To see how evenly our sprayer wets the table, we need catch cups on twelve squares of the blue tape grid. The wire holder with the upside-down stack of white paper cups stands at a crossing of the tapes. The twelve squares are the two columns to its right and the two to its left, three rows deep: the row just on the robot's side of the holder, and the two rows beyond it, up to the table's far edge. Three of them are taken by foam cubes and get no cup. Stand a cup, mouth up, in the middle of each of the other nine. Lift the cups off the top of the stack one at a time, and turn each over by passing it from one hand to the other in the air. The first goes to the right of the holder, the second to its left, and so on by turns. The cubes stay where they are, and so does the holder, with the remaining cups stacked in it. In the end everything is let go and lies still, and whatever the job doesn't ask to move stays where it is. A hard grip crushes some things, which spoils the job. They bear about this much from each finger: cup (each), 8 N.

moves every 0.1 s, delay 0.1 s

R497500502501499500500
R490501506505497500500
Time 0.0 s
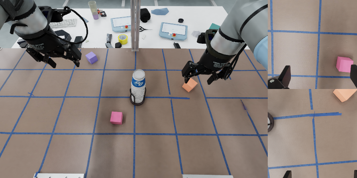C560 R566602315501600496600498492087 L437589326501600510600499504088

R479502512510495500500
R466503517516491500500
R454501520522488501500
R442498521527486502500
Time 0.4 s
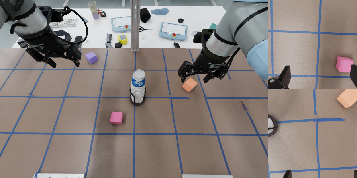C560 R561603318502600505600499496087 L437589326501600510600499504088

R434494519530484503500
R429490515531484504500
R429486510530484504500
R433484504528485505500
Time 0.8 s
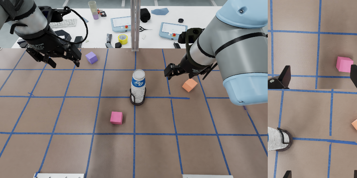C560 R547602323498596526600500508087 L437589326501600510600499504088

R443484500524487505500
R456487497518490504500
R471490497512494503500
R483494497507496502500
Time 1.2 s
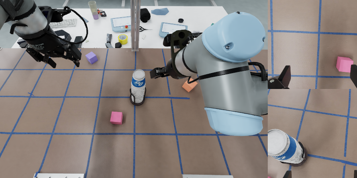C560 R533599324491589545598500519087 L437589326501600510600499504088

R491496498504498501500
R496498499
R498498499
hold
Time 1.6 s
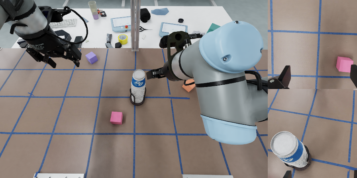C560 R530598324489587549598500521087 L437589326501600510600499504088

hold
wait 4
R499500503500501501500
R497499509501503505500
R492496519502506511500
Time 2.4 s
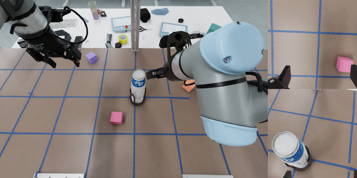C560 R530597324489586549598500521087 L437589326501600510600499504088

R487493531504510518500
R483489544505513526500
R481483554506516533500
R480477563507518539500
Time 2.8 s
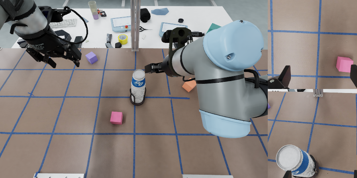C560 R527595332480582554598516513087 L437589326501600510600499504088

R481471568507518545500
R485464570507517549500
R489459569507515553500
R496455564506512554500
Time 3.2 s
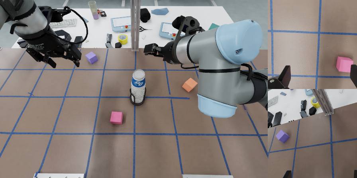C560 R523589346463569562589546502087 L437589326501600510600499504088

R502454556505508555500
R509454545504504553500
R515458532503499551500
R520464519502495547500
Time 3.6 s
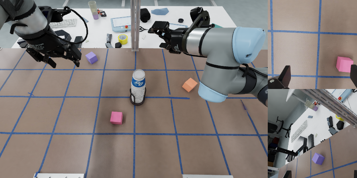C560 R523577362441539570554584500087 L437589326501600510600499504088

R524472506500491542500
R526481494499488537500
R528490485497486531500
R528500478496485526500
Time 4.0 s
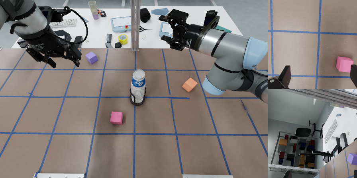C560 R528570363428517567525597503087 L437589326501600510600499504088

R527508474496485521500
R524514472495485516500
R521517473496487511500
R517517477496489508500
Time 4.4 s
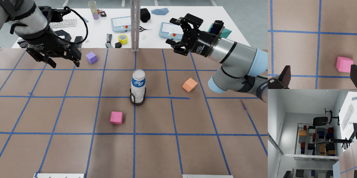C560 R534570357418503557506600503087 L437589326501600510600499504088

R513514483497492505500
R509510489498495503500
R506507494498497502500
R503504497
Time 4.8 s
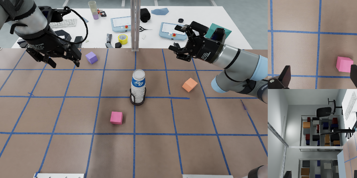C560 R537573352414500551500600501087 L437589326501600510600499504088

R502503499
R501502500
R501501501
hold
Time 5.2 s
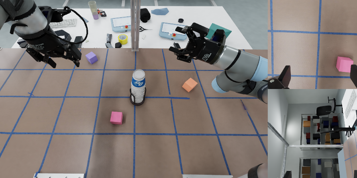C560 R537574352413500550500600500087 L437589326501600510600499504088

hold
L505501501501501500500
L519504504505503501500
L539508508510506502500
L563511509516510503500
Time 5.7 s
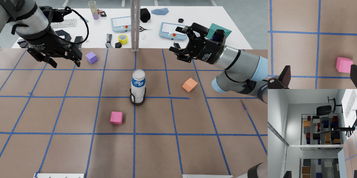C560 R537574352413500550500600500087 L440590326501599512600499503088

L584512507522513502500
L601511501526515501500
L609509493527516499500
L607506485527515497500
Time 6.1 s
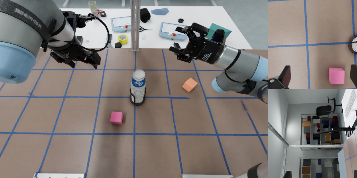C560 R537574352413500550499600499087 L457593328501596527600501493088

L596503480524514496500
L574501480518511496500
L549500485512507497500
L529500490507504498500
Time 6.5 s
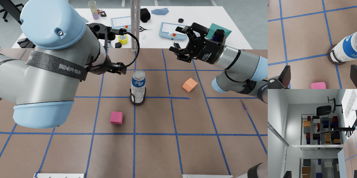C560 R537574352413500550500600500087 L480594324508589545598500482088

L515499494504502499500
L507499497
L503499498
hold
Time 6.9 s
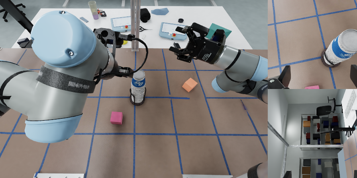C560 R537574352413500550500600500087 L485594322510587548598500479088

hold
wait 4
L505502503499498500500
L521508511499494500500
L542516519499489500500
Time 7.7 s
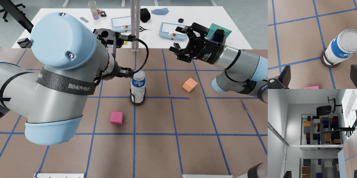C560 R537574352413500550500600500087 L486594322510587549598500480088

L563525525499484500500
L574529525500482500500
L568528521501484500500
L550521514501489500500
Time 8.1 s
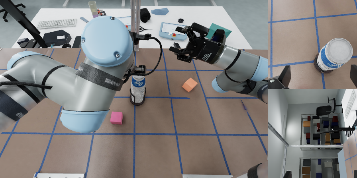C560 R537574352413500550500600500087 L498598326505587549600500491088

L532514508501493500500
L517508505500497500500
L509504503
L504502502
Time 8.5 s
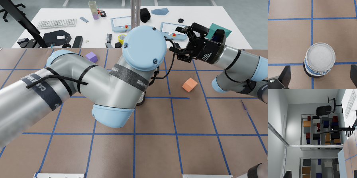C560 R537574352413500550500600500087 L507602329501587550600500498088

L502501501
hold
hold
hold
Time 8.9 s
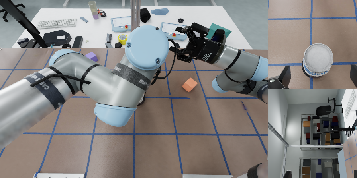C560 R537574352413500550500600500087 L508603329501587550600500498088

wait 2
L500515507
L500544519
L499559524
L499553521
L498538515
L499522508
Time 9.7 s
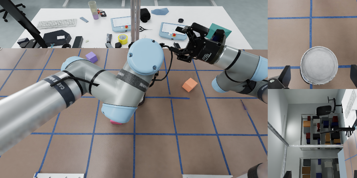C560 R537574352413500550500600500087 L509615334501587550600500498088

L499512504
L499506502
L499503501
L499502501
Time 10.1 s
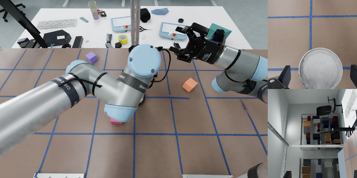C560 R537574352413500550500600500087 L509617335501587550600500498088

hold
hold
hold
L500499500500500500474
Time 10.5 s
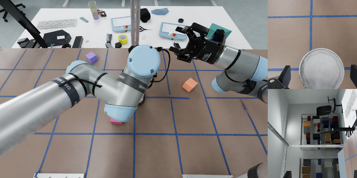C560 R537574352413500550500600500087 L508618335501587550600500498088

L500500499500500500474
L500500499500500500474
hold
L500500500500500500487
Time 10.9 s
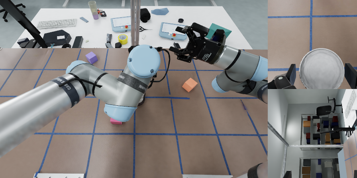C560 R537574352413500550500600500087 L508618335501587549600500498068

hold
hold
L500500500
L500501500
L500502500
L500502500
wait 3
